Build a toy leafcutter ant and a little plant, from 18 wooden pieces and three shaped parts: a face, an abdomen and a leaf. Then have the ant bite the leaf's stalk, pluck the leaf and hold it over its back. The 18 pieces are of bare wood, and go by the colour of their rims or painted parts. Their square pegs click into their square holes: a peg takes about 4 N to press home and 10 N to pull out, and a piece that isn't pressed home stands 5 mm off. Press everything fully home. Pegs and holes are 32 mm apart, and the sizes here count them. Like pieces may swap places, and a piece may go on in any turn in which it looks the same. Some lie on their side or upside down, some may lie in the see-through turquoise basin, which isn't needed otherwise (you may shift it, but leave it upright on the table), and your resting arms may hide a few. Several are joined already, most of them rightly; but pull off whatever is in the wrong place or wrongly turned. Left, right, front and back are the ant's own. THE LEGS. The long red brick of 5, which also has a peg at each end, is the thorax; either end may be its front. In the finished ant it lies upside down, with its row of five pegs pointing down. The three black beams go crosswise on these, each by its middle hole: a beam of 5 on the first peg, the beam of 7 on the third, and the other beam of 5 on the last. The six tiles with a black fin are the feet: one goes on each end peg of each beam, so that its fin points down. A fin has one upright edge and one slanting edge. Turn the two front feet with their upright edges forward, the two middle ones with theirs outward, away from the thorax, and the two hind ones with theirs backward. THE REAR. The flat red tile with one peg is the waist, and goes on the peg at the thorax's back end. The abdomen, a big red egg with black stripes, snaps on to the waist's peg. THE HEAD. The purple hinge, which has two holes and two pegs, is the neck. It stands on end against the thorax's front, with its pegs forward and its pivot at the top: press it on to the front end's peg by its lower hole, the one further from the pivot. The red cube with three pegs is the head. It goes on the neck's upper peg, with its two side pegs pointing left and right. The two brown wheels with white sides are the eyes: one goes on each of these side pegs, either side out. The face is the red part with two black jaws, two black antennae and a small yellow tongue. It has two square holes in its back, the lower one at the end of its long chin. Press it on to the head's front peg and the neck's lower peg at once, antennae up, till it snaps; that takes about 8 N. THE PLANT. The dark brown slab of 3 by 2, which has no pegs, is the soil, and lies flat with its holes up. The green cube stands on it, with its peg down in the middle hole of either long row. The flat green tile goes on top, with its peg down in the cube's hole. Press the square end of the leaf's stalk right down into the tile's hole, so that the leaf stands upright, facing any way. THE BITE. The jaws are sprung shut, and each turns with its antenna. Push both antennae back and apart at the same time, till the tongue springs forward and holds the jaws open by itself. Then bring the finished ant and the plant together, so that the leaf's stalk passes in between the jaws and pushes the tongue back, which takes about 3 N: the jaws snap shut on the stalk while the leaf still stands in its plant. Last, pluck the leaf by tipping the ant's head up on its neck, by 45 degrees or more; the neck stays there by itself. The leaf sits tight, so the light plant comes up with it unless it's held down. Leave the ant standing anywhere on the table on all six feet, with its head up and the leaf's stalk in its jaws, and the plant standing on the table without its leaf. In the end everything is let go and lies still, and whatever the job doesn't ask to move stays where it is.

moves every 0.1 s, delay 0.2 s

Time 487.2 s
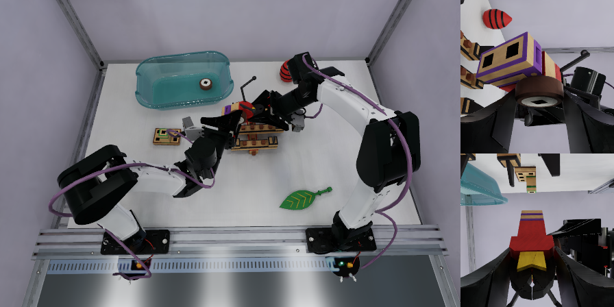C562 R518674377431572503497501400044 L509668372526502597501400502052

R482496434483479506490 L472493519502489498490
R482496434483479506490 L472493519502489498490
R482496433483479506490 L473493519502489498490
R482496433483479506490 L473494519502489498490
R482497433483479506490 L472493519502488498490
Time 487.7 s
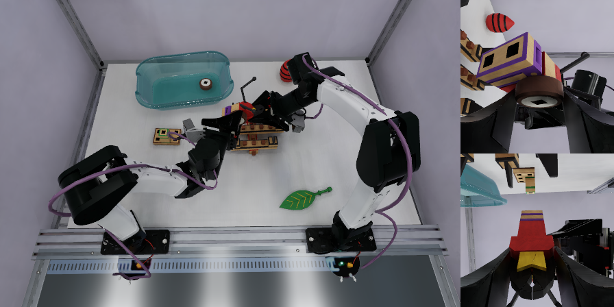C562 R518674377431572503497501400044 L509668372524502597502400502051

R482496433483479506490 L473494519502488498490
R482496433483479506490 L473494518502488498490
R482496433483479506490 L473493519502488498490
R482496433483479506490 L473494519502488498490
R482496433483479506490 L473494518502488498490
R486497448487484505490 L485496510501494499490
R490498463490488503490 L497499502500499500490
R491498466491489503490 L500500500500500500490
R493498476494493502490 L502500498500501500490
R495499485496495501490 L504500497500502500490
R497499492498497501490 L505500495500503500490
R498499497499499500490 L506501494500504500490
R498499497 L506501494500504500490
R499499501500500500490 L506501494500503500490
R501499504502501500490 L506501494500503500490
R501499507503501499490 L506501494500503500490
R502499509504502499490 L505501495500503500490
R502498512505502499490 L505501495500503500490
R503498514506502499490 L505501495500503500490
R502498514507502499490 L505501495500503500490
R502498515507502498490 L505501495500503500490
R502498515507502499490 L505501495500503500490
R502498515507502499490 L505501495500503500490
R502498515507502499490 L504501496
R502498515507502499490 L504501496
R502498515507502499490 L504501496
R502498515507502499490 L504501496
R502498514506502499490 L504501496
R502498514506502499490 L504501496
R501497513505503499490 L504501496
R501497512505503499490 L504501496
R501497512504503499490 L504501496
R501499506502502500490 L502500498500501500490
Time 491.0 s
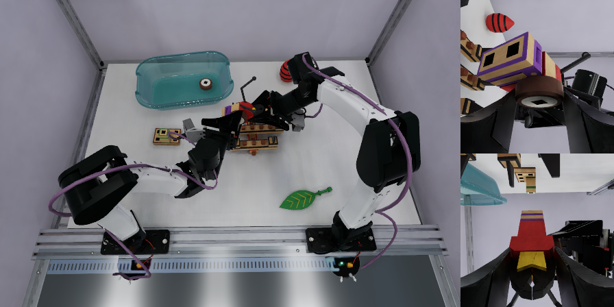C562 R518674377431572503498503400044 L509668371524502597502400502051

R500500500500500500490 L501500500500500500490
L500500489
L500500478
L499497468492499500490
R501500503 L497493462485499499490
R501499508501503500490 L497490460479500499490
R505500517504506499490 L499490463478501498490
R509503527507508497490 L502492468479501496490
R510506534511509495490 L504497479484501495490
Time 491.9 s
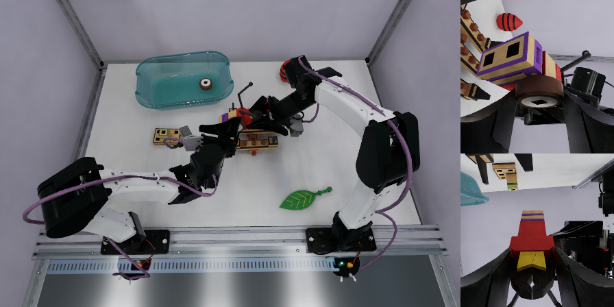C562 R515672369428569491506493400044 L507665363519515597504401514051

R511507539513510495490 L504499488489502494490
R511507542514510495490 L505499494493503494490
R511507542514510495490 L505499497495503494490
R511507542514510495490 L506499500495503495490
R511506542514510495490 L506499502496503495490
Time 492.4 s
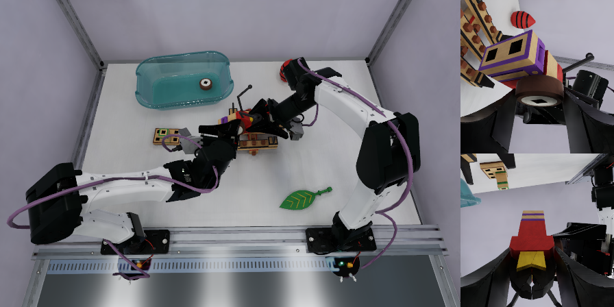C562 R515672367428569488506490401044 L507665360518524595503403524052

R510506541514510496490 L506498505496503495490
R510506539514509496490 L506498503497503495490
R509505537513509496490 L505497501497503496490
R509505535513508496490 L505497499497502496490
R509505535513508497490 L504497498498502496490
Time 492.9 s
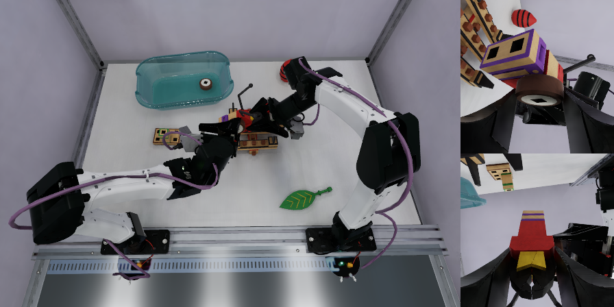C562 R516673369429570491504491400044 L507666362519525595502403525052

R509505534513507497490 L504496498498502496490
R509504534513507497490 L504496498498502496490
R509504534512507497490 L504496498498502496490
R509505534512508497490 L505496498498502496490
R507504527510506497490 L504497498498502497490
R505503522508505498490 L503498498499501498490
R505502518506504498490 L503498499
R504502515505503499490 L502498499
R503501512504503499490 L502499499499501499490
R502501509503502499490 L501499499
R502501506502502499490
R501500503501501500490 L501499499500500500490
R501500502 L501500499
R501500502 L501500500
R501501503 L501500500
R501501502 L500499499
R501501502 L500499499
R501501502
R501501502
R501501502
R501501502
R501501503
R501501503
R500500503
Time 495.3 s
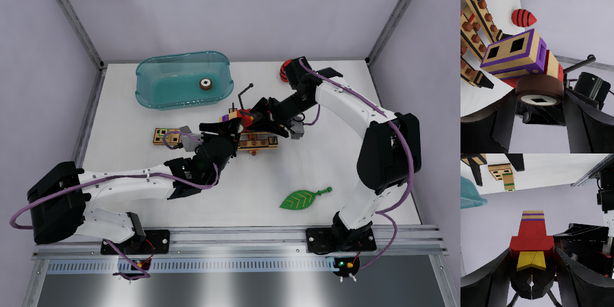C562 R516673369429570492503492400044 L507666362519525595502403525052

R500500503
R500500501500500500490 L500500500
R500499501 L501500499
L501500499500500500521
L501500499500500500521
L500500500500500500518
R499499493495499501490 L492499507501496500500
R498499488493498501490 L488499511501494501500
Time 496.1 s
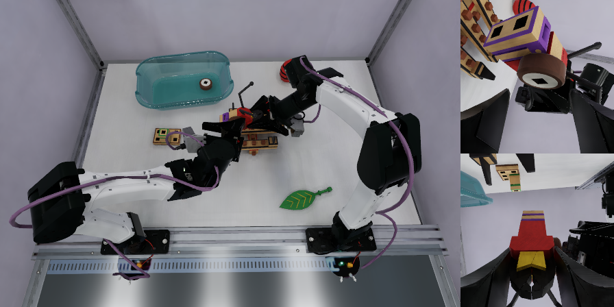C562 R516673372430571497502498400044 L511666359526526593503404526071

R498499488493498501490 L487498511502493501500
R499499488493498501490 L487498512502493501500
R507491495495501501490 L481496498502492501500
R516484502497503501490 L475494485501492501500
R518482503498503501490 L472493482501491501500
R523474506501504501490 L472493492502490506500
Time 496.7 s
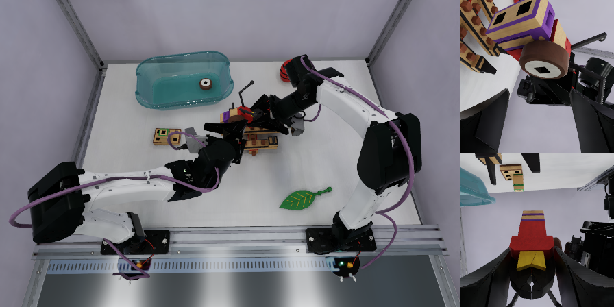C562 R518673373430571498500497400044 L512665356529527592504404527071

R525469506503503501490 L473500505501489512500
R528466505504503500490 L477503512501489517500
R528462503505503500490 L487487524503491519500
R526461499506503500490 L495472537505492520500
R524460495506502500490 L498480547506494525500
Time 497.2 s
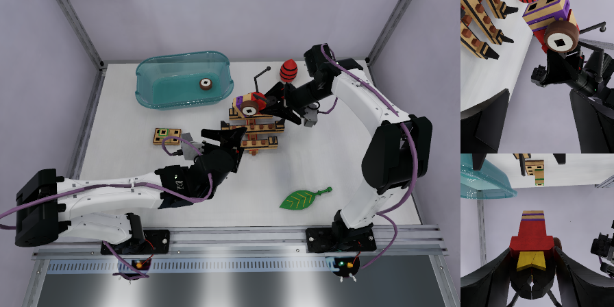C562 R529664382430571511489504401044 L511661350529529591509404527071

R523459494507502499490 L496497552504496530500
R528462495506503498490 L493515548502498532500
R533468495504504498490 L492522544501500531500
R532475494502503498490 L491519539501500527500
R534480493500504497490 L489515540501500525500
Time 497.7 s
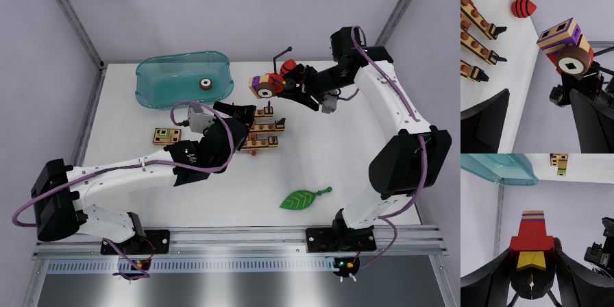C562 R540651386433570526480517403044 L515656364523532592533409524071

R535481492500504496490 L488512542502500524500
R530484490499503497490 L487510540502499521500
R518489488 L484513544502500523500
R504494486497497500490 L482515549501501525500
R495496485497496500490 L482511542501499521500
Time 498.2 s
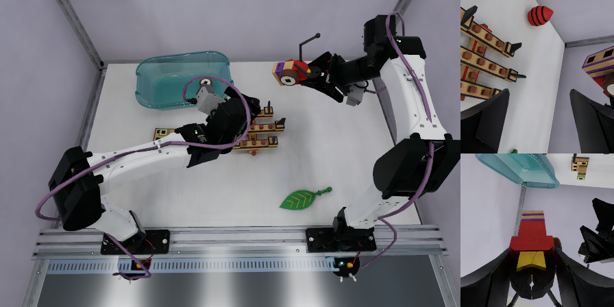C562 R556645389440571536470522407044 L515661376521538590557420520071

R494495487497496501490 L479513544501500521500
R493495488498496501490 L477515543501501522500
R493494488498496501490 L478512540502500519500
R493494488498496501490 L473515546502500520500
R493494488498496501490 L472516546501501521500
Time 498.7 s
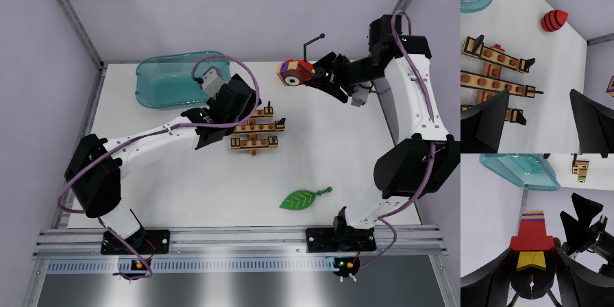C562 R556645388440572535470521407044 L513665388519542589572433517071

R493494489498496501490 L474512544502501519500
R493494489499496501490 L470512548502501520500
R493494489499496501490 L468515547501502521500
R493494489498496502490 L469513545501502519500
R493494489498496502490 L465516546501502520500
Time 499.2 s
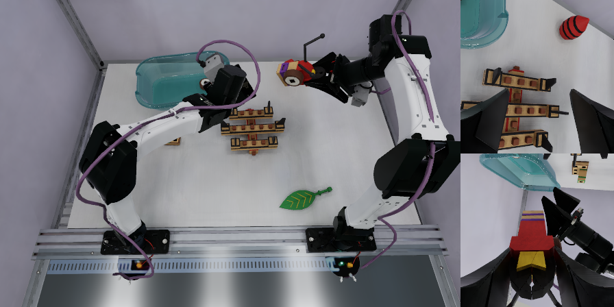C562 R556645388440572535470521407044 L509671400517547587585448511071

R493494489498496502490 L462518545501502520500
R493494489499496502490 L462518545501503519500
R493494489498495502490 L459519546501503519500
R493494489499496502490 L458520545501503519500
R494494490499496502490 L458519543501503518500
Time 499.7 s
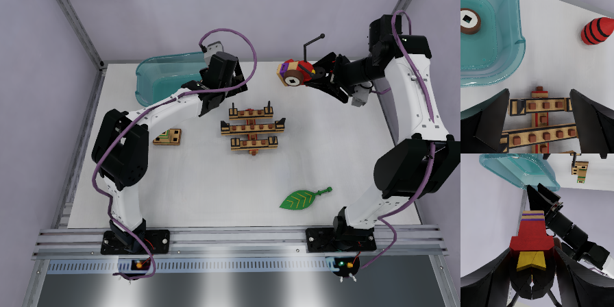C562 R556645388440572535471521407044 L501678413516551585594465503071

R493495491499496502490 L458521542502503518500
R494496491498497502490 L456523541502503517500
R494495491498497502490 L457523540502502516500
R494495491498497502490 L456524540502502515500
R494495492498497502490 L457523540503502514500
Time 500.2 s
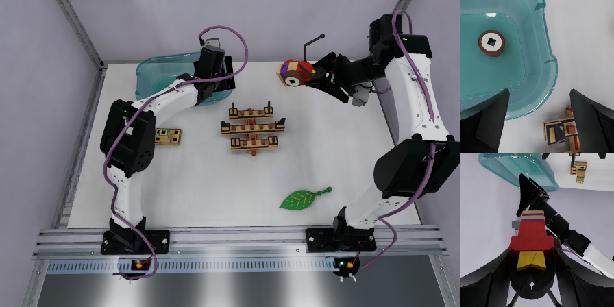C562 R556645388440572535471521407044 L490689425514556581599484494071

R494495492499497502490 L458523537504502513500
R494496492499497502490 L464515531504500510500
R495496492499497502490 L470513529505499507500
R495496492499497502490 L476510528505497505500
R495496492499497502490 L479508528505496504500
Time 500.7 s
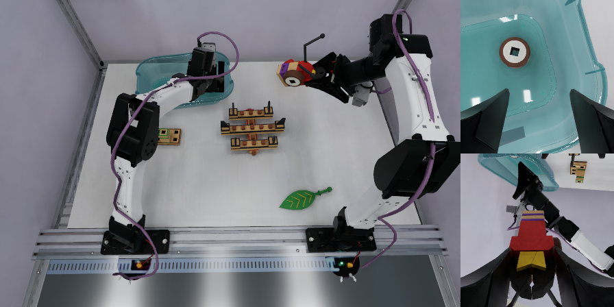C562 R556644388440572535471521407044 L483698431513560579599494488071

R494496492499497502490 L477509526505495503500
R494496492499497502490 L475508524504495503500
R494496492498497502490 L474506523504494503500
R495496493499497502490 L474504523504494503500
R495496493499498502490 L475504522505494502500
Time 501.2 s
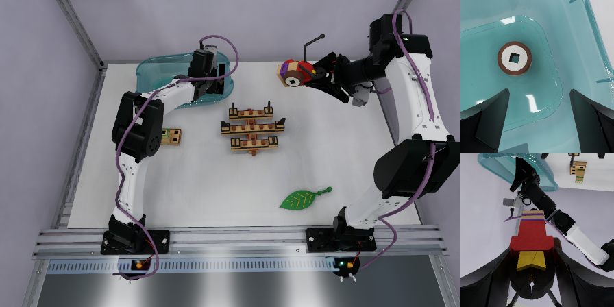C562 R556645387440573534472521406044 L483704435514560579599497485071

R495496494499498502490 L476504521504494502500
R495496494499498502490 L475504521504494502500
R495496494499498502490 L475503519504494502500
R495496494499498502490 L476501517504493502500
R495496494499498502490 L476500515504493502500
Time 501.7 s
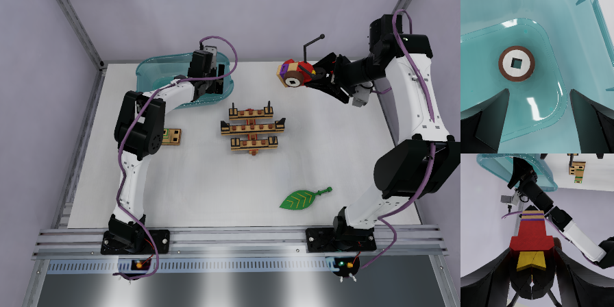C562 R556645387440573534472521406044 L483706437515560579599497484071

R495496494499498502490 L477499515504493502500
R496496495499498502490 L477499515504493502500
R496495495 L476499515504493502500
R496496497 L476499514504493502500
R497497498 L476500514503493502500
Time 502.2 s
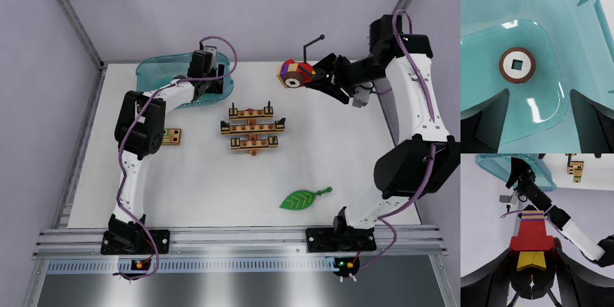C562 R556644386440573533472520406044 L483706437515559579599497484071

R497498498 L476500514503493503500
R497498499 L476500514503493503500
R497498499 L476500514503493503500
R497498499 L476500514503493503500
R497498499 L476500514503493502500
R498498499 L476500514503493502500
R498498499 L478500513503494502500
R499498499 L481498511503494502500
L484498511503495502500
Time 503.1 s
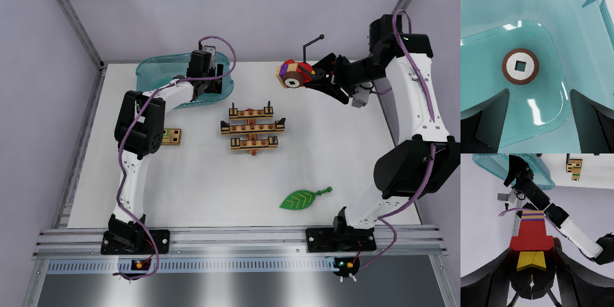C562 R555644386439572533473519406044 L481706438514559579599497485071

L484498510503495502500
L484498510503495502500
L484498510503495502500
L484498510503495501500
L484498510503495501500
L485498509503495501500
L487499508502495502500
L488499507502495502500
L488500507502495502500
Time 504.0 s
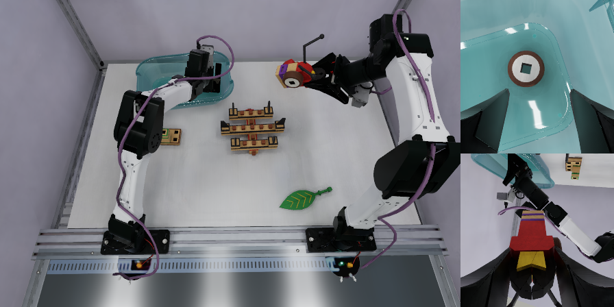C562 R555643386439572532473519406044 L480706439513558580599498485071

L489499506502496501500
L489499506502496501500
L489499506502496501500
L489500506502496501500
L489500506501496501500
L489500505501496501500
L489500505501496501500
L489500505501496501500
L489500505501496501500
L489500505501496501500
L490500505501496501500
L491500504501497501500
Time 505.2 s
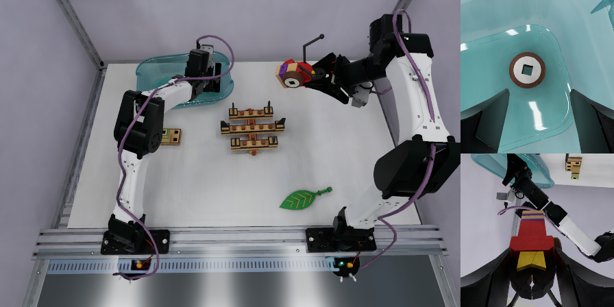C562 R555643386439572532473519406044 L479706440512558580599498486071

L495499503
L498498502
L500498502
L500498502
L500498502
